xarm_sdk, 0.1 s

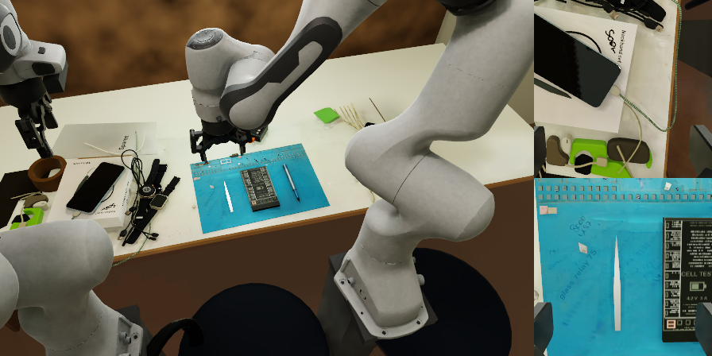R 335 -33 146, 4 -3 -100, -1 -100 3, 85. L 319 312 304, -5 2 -100, -100 1 5, 85. Camera -337 37 849, 62 -17 -76, -26 -96 0
right.set_servo_cartesian([335.0, -33.3, 146.3, 178.5, -2.5, -0.6])
right.set_gripper_position(846)
left.set_servo_cartesian([319.0, 312.0, 303.7, 177.4, 1.1, -90.5])
left.set_gripper_position(849)

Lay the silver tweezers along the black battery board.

right.set_servo_cartesian([331.9, -31.6, 153.9, 180.2, 0.0, 0.2])
right.set_gripper_position(850)
